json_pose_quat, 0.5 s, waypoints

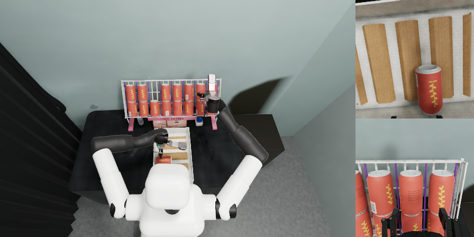R 676 -196 422, 81 3 -58, 3 -100 -1, 72. L 388 93 134, 8 6 -100, -99 7 -7, 72. Camera -101 -23 1324, 54 0 -84, 1 -100 0
{"right": {"position": [0.676, -0.196, 0.422], "rotation": [0.010, -0.890, -0.010, -0.457], "gripper": 0.072}, "left": {"position": [0.388, 0.093, 0.134], "rotation": [0.050, -0.681, 0.730, -0.003], "gripper": 0.072}}

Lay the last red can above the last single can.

{"right": {"position": [0.673, -0.207, 0.420], "rotation": [0.010, -0.891, -0.011, -0.453]}, "left": {"position": [0.366, 0.082, 0.109], "rotation": [0.014, -0.712, 0.702, 0.001]}}
